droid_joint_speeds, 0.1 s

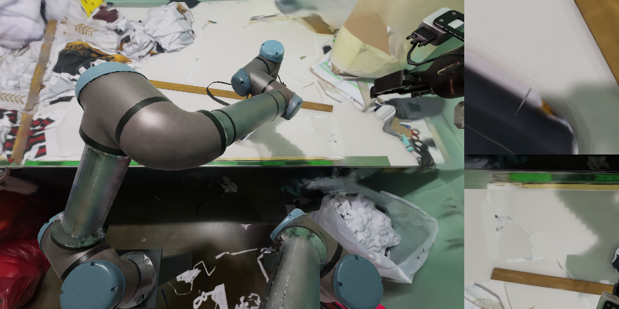R joints 45 -126 110 -94 -70 -41, 378 -361 433, 48 0 -88, 0 100 1, 87. L joints 45 -43 70 -117 -89 84, 634 -144 30, 0 0 -100, 78 -62 0, 10. Camera 77 -1 771, 42 -3 -91, -2 -100 2

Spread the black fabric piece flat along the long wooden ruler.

[0.00, 0.00, 0.00, 0.00, 0.00, 0.00, 0.00, -0.01, 0.03, -0.05, 0.03, 0.00, 0.19, 1.00]
